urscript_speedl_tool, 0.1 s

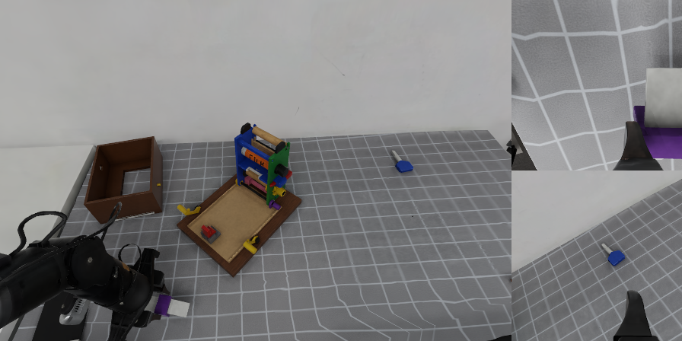R 362 282 265, 18 56 81, 88 29 -39, 40. L -190 526 155, 21 97 9, 18 -13 98, 31. Camera 597, -2 75 66, 100 3 0

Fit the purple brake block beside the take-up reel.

speedl(in_tool([0.000, 0.000, 0.000, 0.00, 0.00, 0.00]), a=5) # right
rq_move(151) # right
speedl(in_tool([0.051, 0.098, -0.024, -0.29, 0.27, 0.56]), a=5) # left
rq_move(255) # left
